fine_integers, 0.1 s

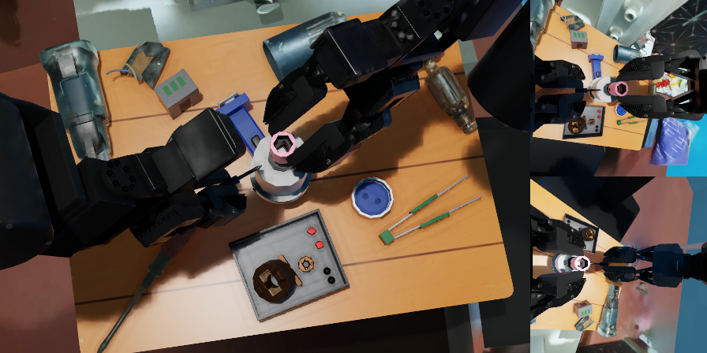R 390 17 206, -40 57 -72, 82 58 0, 28. L 345 83 177, 28 -42 -86, -84 -55 0, 9. Camera 192 28 1016, 19 1 -98, 7 -100 0
39037,1663,20621,-11084,-21527,-4545,2778,34493,8317,17702,24764,-13350,6755,859

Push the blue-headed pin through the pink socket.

38950,1647,19816,-11051,-21547,-4570,1468,34492,8333,17710,24767,-13340,6750,0
